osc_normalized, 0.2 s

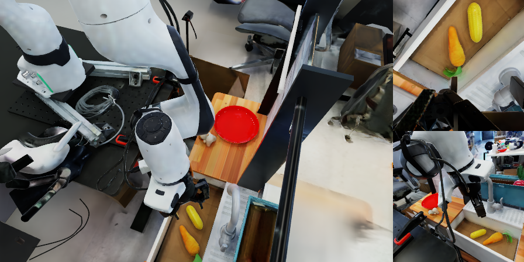R 543 -228 224, 23 -13 -96, 70 71 8, 68. Camera 625 -376 914, -20 50 -84, 93 37 0

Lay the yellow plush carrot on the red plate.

[0.007, -0.064, -0.105, -0.009, 0.028, 0.038, -0.56]
